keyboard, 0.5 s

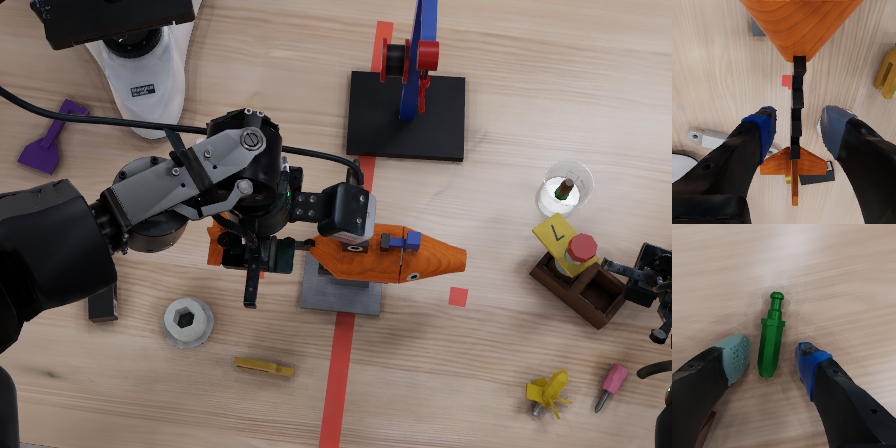R 355 898 248, 19 85 50, 94 0 -35, 33. L -61 802 248, 4 100 -2, -9 -1 -100, 29. Camera 910, 0 95 32, 100 0 0

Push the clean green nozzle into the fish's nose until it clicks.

R> e1 x33 L> a1 f1 w1 x29
